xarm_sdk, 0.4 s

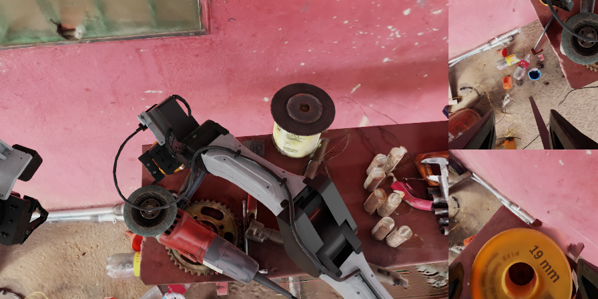R 489 111 38, 44 39 -81, 66 -75 -1, 98. L 282 303 242, 36 -18 -92, -41 -91 1, 48. Camera 25 1 844, 49 -2 -87, -8 -100 -2
right.set_servo_cartesian([489.3, 110.7, 37.8, -179.4, -35.7, 40.6])
right.set_gripper_position(846)
left.set_servo_cartesian([281.6, 302.8, 242.5, 179.2, -23.6, -24.1])
left.set_gripper_position(415)

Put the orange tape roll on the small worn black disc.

right.set_servo_cartesian([488.0, 107.9, 30.3, -179.4, -34.6, 40.6])
right.set_gripper_position(847)
left.set_servo_cartesian([281.5, 302.7, 242.3, 179.1, -23.6, -24.1])
left.set_gripper_position(410)
